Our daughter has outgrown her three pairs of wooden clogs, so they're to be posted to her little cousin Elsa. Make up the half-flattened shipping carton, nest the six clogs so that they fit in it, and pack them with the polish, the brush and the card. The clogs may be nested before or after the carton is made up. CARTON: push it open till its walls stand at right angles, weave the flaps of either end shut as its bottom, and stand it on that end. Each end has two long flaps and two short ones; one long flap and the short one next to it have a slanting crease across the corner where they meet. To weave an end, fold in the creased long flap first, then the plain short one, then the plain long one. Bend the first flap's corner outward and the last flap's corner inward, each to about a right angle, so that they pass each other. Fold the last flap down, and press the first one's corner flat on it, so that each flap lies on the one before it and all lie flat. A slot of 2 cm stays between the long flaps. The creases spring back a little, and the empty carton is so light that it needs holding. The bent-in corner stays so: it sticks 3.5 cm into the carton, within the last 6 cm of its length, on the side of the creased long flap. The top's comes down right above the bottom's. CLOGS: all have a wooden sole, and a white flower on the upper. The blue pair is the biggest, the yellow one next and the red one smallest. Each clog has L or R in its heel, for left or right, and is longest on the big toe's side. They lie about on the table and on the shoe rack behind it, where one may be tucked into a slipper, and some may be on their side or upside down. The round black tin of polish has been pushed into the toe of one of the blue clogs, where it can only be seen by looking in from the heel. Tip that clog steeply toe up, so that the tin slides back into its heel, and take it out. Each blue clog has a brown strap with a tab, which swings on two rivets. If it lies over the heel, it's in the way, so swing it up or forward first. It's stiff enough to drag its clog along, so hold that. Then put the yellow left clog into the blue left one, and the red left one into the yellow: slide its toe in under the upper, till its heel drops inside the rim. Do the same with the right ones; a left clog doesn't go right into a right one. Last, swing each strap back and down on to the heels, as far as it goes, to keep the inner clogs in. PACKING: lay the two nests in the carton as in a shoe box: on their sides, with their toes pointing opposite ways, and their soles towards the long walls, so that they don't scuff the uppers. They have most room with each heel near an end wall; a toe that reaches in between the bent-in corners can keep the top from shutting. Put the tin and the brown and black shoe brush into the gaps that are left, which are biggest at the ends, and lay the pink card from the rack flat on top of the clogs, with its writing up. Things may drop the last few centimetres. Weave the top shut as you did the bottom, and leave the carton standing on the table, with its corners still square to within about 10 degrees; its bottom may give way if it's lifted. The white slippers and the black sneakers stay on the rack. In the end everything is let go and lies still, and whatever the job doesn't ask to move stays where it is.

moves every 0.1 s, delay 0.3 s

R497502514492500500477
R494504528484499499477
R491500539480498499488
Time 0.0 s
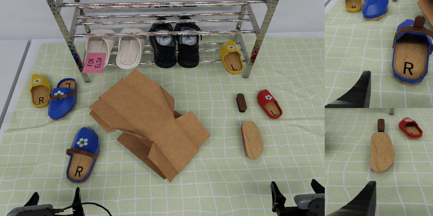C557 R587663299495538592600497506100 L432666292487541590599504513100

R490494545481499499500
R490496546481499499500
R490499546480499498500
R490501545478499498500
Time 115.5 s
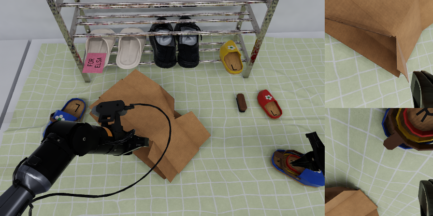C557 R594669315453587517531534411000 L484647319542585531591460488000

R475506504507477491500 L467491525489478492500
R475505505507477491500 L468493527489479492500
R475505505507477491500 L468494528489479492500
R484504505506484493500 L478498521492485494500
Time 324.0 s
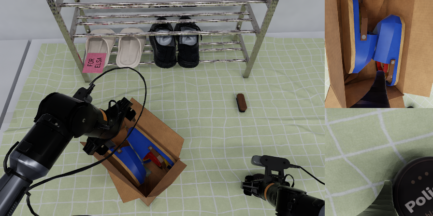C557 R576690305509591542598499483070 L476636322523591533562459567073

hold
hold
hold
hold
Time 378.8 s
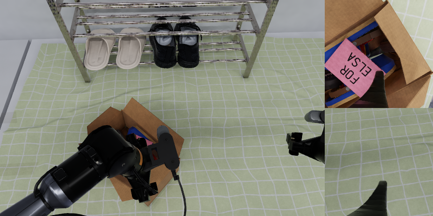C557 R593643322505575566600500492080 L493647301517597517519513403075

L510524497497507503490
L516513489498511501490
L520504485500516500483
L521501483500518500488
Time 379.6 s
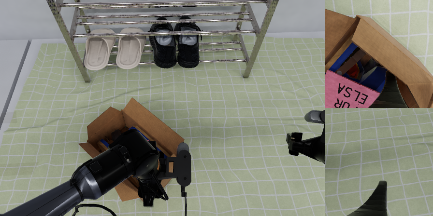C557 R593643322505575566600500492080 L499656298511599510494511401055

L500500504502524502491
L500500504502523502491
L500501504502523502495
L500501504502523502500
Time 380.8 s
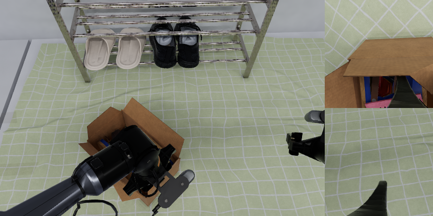C557 R593643322505575566600500492080 L498655300512599511426516435036

L504503503
L504503503
L504489502502500496505
L504475502504500493505
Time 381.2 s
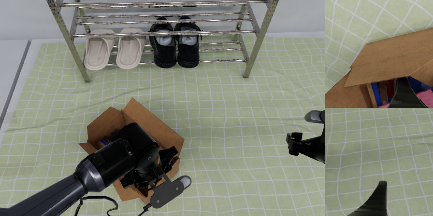C557 R593643322505575566600500492080 L498656301511599511416515448035

L502468500504494491462
L499466497503488489460
L496476495499482490474
L494485494496478491494
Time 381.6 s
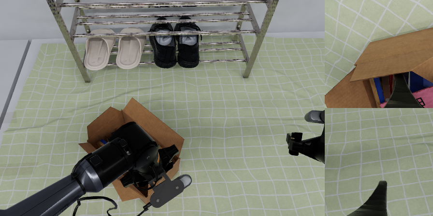C557 R593643322505575566600500492080 L499653301515598513416519449032

L494491494495477492500
L493494493494476493500
L493495492494476493500
L494495493494476492500
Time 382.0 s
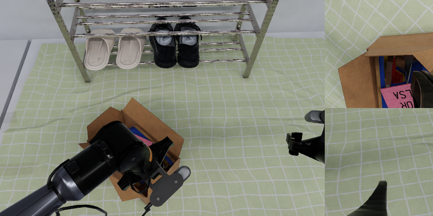C557 R593643322505575566600500492080 L498645301522596518429529436000

L494495494494476492500
L495494495494476492500
L496494495495476492500
L496494495495476491500
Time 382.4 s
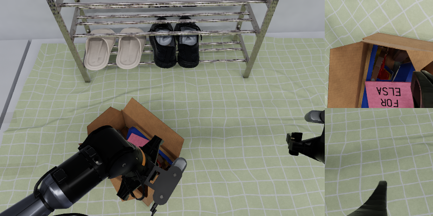C557 R593643322505575566600500492080 L496644299524595519450528418000

L496494495495476491500
L496494495495476491500
L496493495495476491500
L496493495495476492500
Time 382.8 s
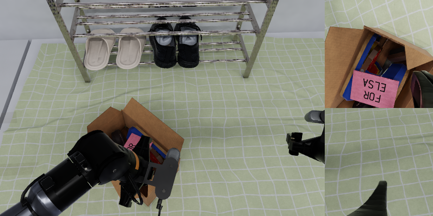C557 R593643322505575566600500492080 L494642297526595520474527407000

L496493496495476492500
L496494496496476492500
L495495495496477492500
L496494495496477492500
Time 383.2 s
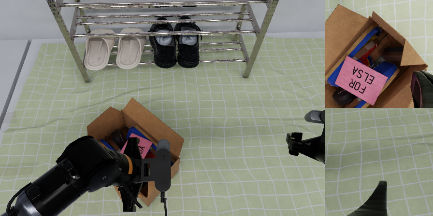C557 R593643322505575566600500492080 L493640295528593522502522403000

L496493496496477492500
L496493496496477492500
L495494495496477492500
L495494495496477492500
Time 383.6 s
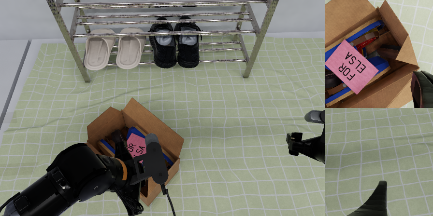C557 R593643322505575566600500492080 L491639294529593525529516406000

L495494495496477493500
L495494496496477493500
L494495495496477493500
L493495495495477493500
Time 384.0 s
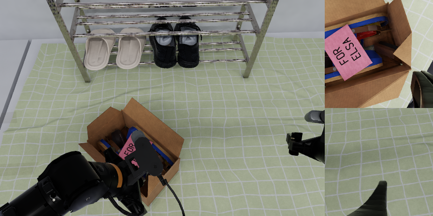C557 R593643322505575566600500492080 L490637292530591528553509416000

L494497496497484495500
L496499498498491498500
L497500498500497500500
L498500499
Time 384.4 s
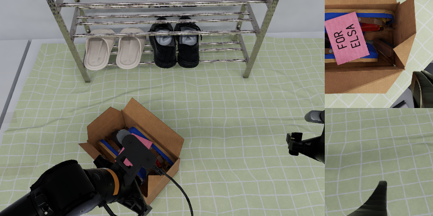C557 R593643322505575566600500492080 L488635291529590531572501431000

hold
L498500499
hold
hold
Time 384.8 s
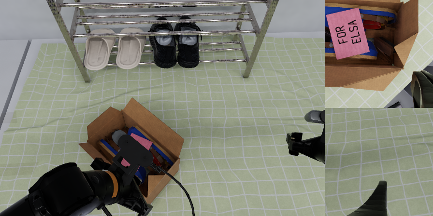C557 R593643322505575566600500492080 L488635291529590532576499435000

hold
hold
hold
L486504505499495500500
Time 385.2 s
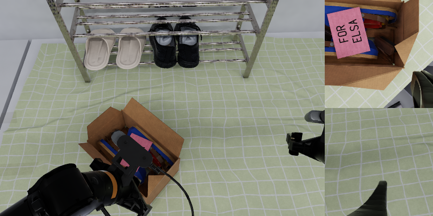C557 R593643322505575566600500492080 L488635290528590532576500435000

L473507510499490500500
L469508512499488500500
L467509512499488500500
L465510513499487500500
L469509512499488500500
L468508513499488500500
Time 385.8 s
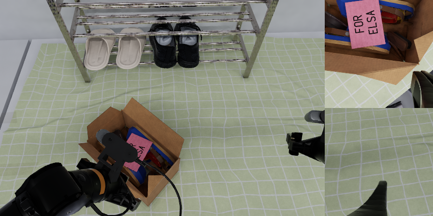C557 R593643322505575566600500492080 L479637293524591535583500443000

L466508515500488500500
L470507514500489499500
L473513515498490500500
L474519517495490501500
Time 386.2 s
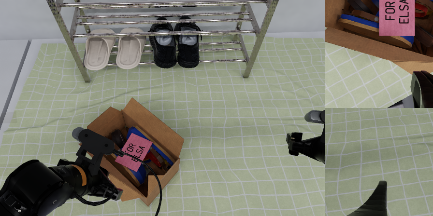C557 R593643322505575566600500492080 L467641296516592536590501457000

L481517514495492501500
L492525515490496502500
L500534517485498504500
L503533515486499503500
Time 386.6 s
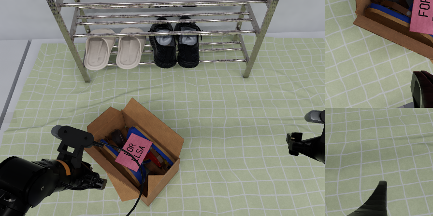C557 R593643322505575566600500492080 L457644300511593536595501470000

L512517523492502502500
L522503531497505500500
L524496532500505499500
L527500533500506499500
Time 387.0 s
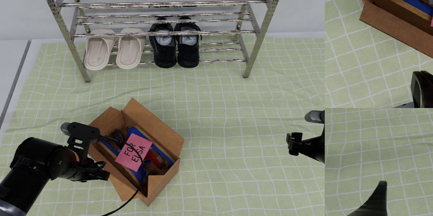C557 R593643322505575566600500492080 L455654303505598520596501472000

L530506533500507499500
L527508530501506499500
L523519526501505498500
L520529523502504498500
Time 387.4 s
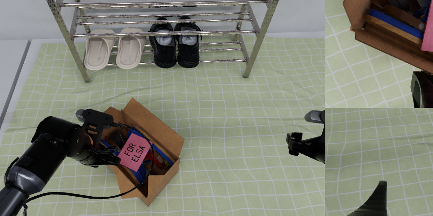C557 R593643322505575566600500492080 L462655312505598518595501467000

L517531520502503498500
L512522514
L508512509
L504488507503500498500
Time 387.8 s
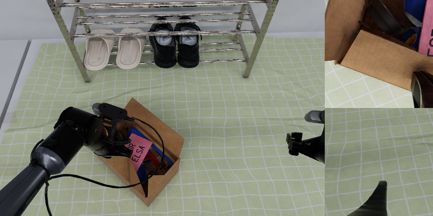C557 R593643322505575566600500492080 L467661319506598517593501463000

L501469507506500497500
L500453507508499496500
L498443507510499495500
L489452515509495496500
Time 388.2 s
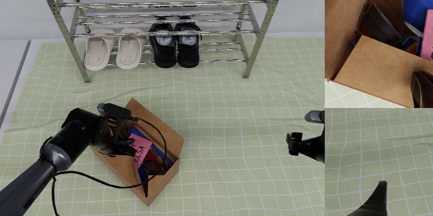C557 R593643322505575566600500492080 L469662322507598519593501463000

L481464523507492497500
L483480521504493498500
L481489524502493499500
L478496529501492499500
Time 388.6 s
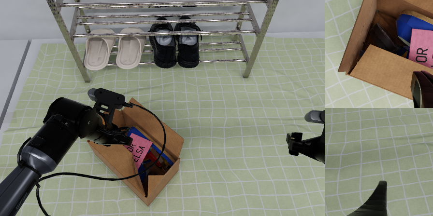C557 R593643322505575566600500492080 L468646325510595530594501466000

L478499530500492499500
L477499532500491499500
L476499534501490499500
L478499531501491499500
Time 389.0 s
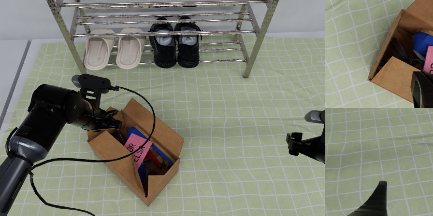C557 R593643322505575566600500492080 L461642332508594534597501475000

L484515524496494500500
L488529518491495501500
L492530512491497501500
L503528500491501501500
